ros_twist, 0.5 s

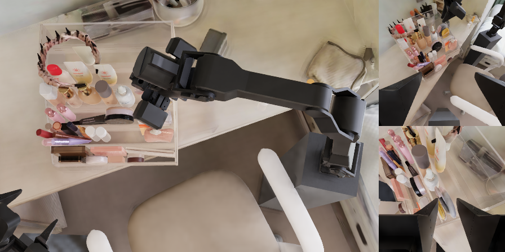R 281 -31 211, 42 34 -84, 70 -71 6, 30. L 94 258 292, 42 -65 -63, -84 -54 0, 86. Camera -53 5 1179, 22 -8 -97, -34 -94 0

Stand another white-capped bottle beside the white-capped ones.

right_twist: {linear: {x: -0.085, y: 0.207, z: -0.018}, angular: {x: 0.17, y: -0.09, z: -0.16}}
right_gripper: {position: 0.031}
left_twist: {linear: {x: 0.000, y: 0.000, z: 0.000}, angular: {x: 0.00, y: 0.00, z: 0.00}}
left_gripper: {position: 0.086}
